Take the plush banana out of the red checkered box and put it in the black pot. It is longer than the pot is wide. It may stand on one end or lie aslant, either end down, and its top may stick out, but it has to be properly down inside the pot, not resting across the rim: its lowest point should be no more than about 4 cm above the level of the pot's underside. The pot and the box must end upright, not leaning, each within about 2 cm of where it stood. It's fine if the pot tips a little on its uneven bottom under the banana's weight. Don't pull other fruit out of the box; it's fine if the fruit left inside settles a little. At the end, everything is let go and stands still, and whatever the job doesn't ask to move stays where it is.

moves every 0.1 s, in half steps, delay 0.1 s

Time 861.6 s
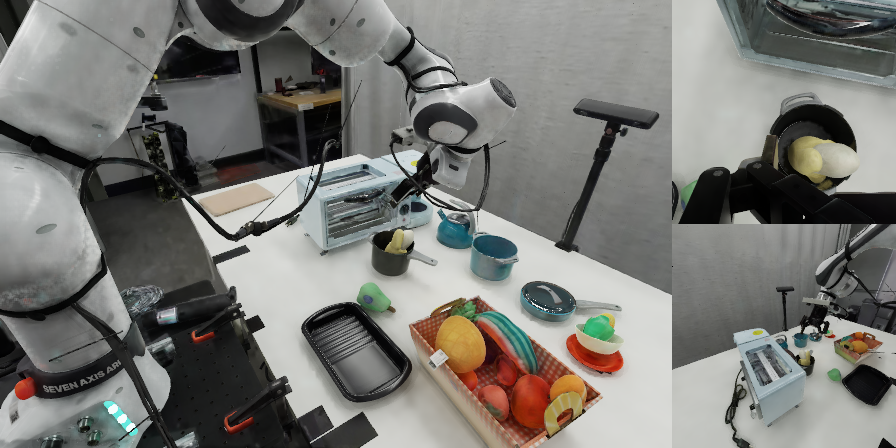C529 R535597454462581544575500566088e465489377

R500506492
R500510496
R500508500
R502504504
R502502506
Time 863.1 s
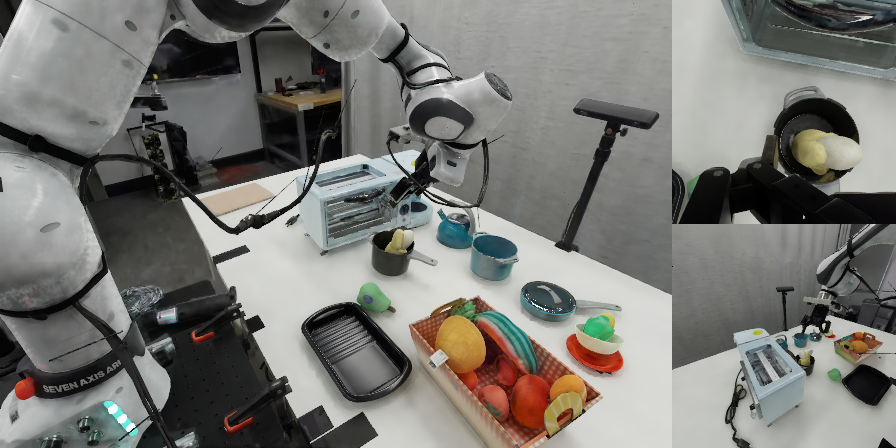C529 R535597453463583542576500565088e463487377

hold
hold
hold
hold
hold
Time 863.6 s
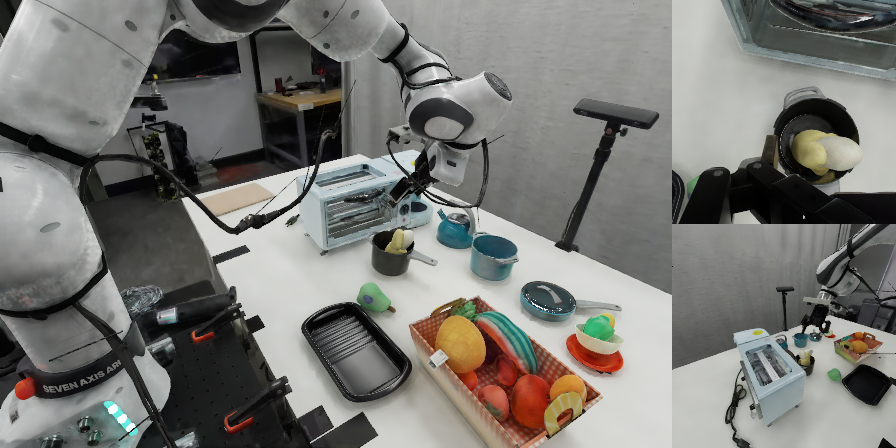C529 R535597453463583542576500565088e463487377

done
